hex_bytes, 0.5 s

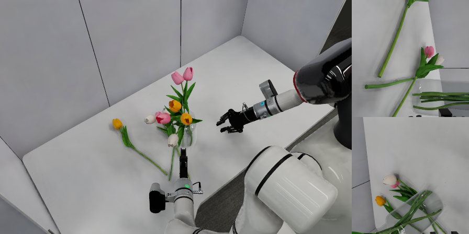R 165 893 618, -79 62 1, 54 70 -47, 25. L 22 938 516, 0 36 93, 0 -93 36, 0. Camera 1021, 0 80 59, 100 0 0

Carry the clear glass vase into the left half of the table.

8D3740A557AE96DADF980987824AAD833A8C708FFF
